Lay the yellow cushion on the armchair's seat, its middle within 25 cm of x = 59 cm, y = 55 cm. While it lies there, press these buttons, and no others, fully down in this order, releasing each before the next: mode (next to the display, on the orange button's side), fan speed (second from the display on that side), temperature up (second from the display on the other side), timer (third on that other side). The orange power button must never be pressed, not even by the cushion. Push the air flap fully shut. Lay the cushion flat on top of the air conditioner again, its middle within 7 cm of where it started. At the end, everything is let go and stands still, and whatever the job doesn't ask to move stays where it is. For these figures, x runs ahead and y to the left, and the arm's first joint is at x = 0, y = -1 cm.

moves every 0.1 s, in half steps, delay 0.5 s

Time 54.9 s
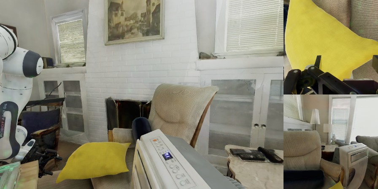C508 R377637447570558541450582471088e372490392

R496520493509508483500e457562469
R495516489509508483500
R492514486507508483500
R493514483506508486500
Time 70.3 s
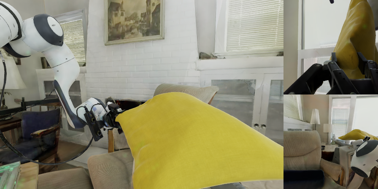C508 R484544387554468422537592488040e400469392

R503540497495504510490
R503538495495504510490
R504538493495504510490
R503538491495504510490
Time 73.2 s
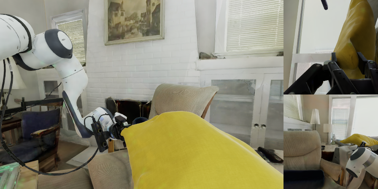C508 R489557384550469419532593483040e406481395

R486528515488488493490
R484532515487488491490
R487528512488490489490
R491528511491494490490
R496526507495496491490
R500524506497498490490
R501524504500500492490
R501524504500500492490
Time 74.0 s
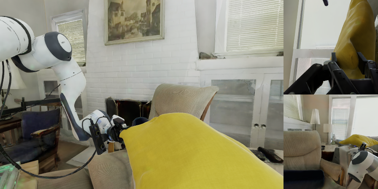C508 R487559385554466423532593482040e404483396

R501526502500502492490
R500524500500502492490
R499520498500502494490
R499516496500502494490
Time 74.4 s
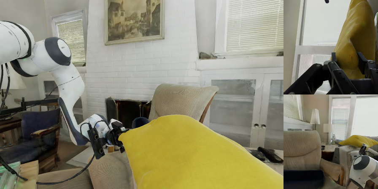C508 R486563386555464425533592480040e403487396

R499512496500502494490
R499512496500504494490
R499512496501504496490
R499510496
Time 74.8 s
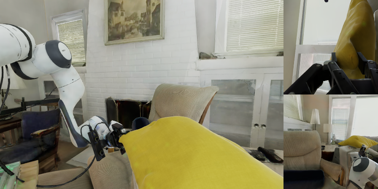C508 R487565387556463426534592480040e403489397

R498510494
R496506495
R497506497
R498502499
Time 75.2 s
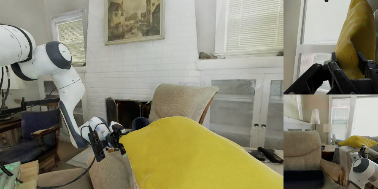C508 R487565387556462426535591480040e403491397

hold
hold
R499502498500500500540
R499502498500500500540
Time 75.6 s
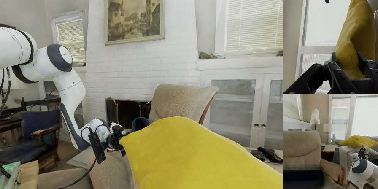C508 R487566387554461425536591479040e404493397

R499500498500500500540
R502508501501498504540
R504512501502498506532
R504512501502498506522
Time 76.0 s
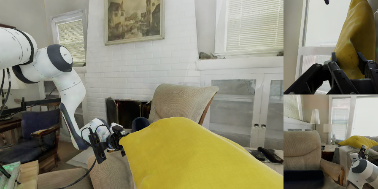C508 R487566387553461425537591479040e404493397

R504512501502498506513
R504512501502498506500
R502508501
R502504499
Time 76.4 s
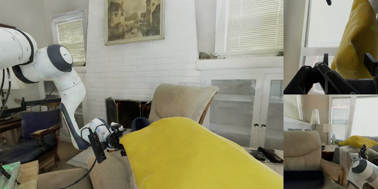C508 R486565386552459425538590478070e404493397

hold
hold
hold
hold
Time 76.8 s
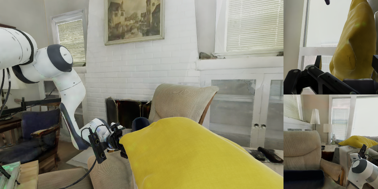C508 R486566386553461425538590479088e404493397

hold
R482502524
R468508545
R454512568
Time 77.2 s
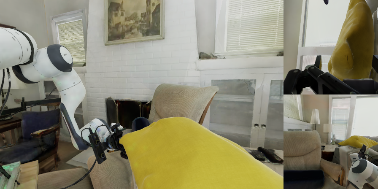C508 R487567386554461425537591480088e404493397

R443514580
R442514578
R449518567498504494500
R458518554498506494500
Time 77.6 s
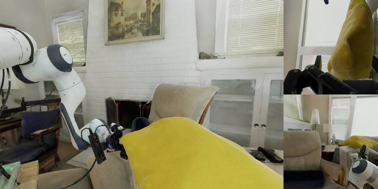C508 R486567387554462425536591479088e403493397

R471514536498506494500
R475512528498506494500
R478510525498506494500
R476510524498506494500
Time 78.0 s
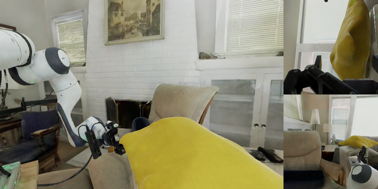C508 R479568397557464426534592481088e400496397

R475508522498506494500
R475508520498506494500
R477508520498506494500
R477508520498506494500
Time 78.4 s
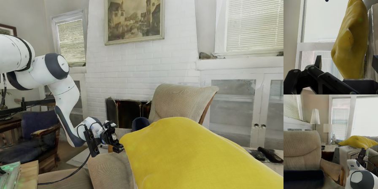C508 R476570403557464426534592481088e399501397

R478508517498506494500
R481506512498506494500
R483506507498504494500
R486504502499504496500
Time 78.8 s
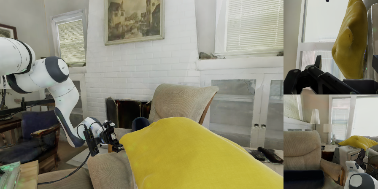C508 R474570406556463426535592481088e398504397

R487502500499504496500e510520497
R487502500499506496500
R490500501499506496500
R494502502
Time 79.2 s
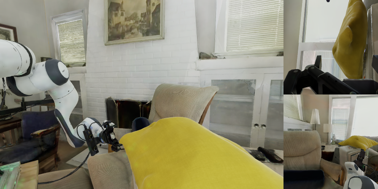C508 R473571408556463426535592481088e398506396

hold
R504504499
hold
hold
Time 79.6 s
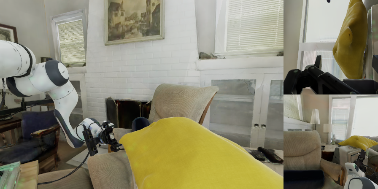C508 R471571409555462426535591480088e398507396

hold
R499498502
R499496502
R499496502
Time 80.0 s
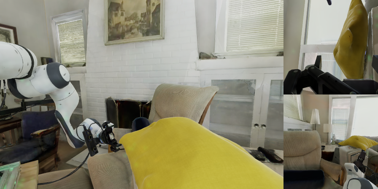C508 R471572408553462425536591479088e399509396

R501496502
R500496500
hold
hold
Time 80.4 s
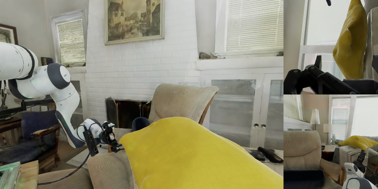C508 R471572408553462424536591479088e400510396

hold
hold
hold
hold
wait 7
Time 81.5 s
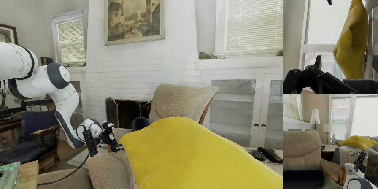C508 R471572408553461425536591479088e399509396

done
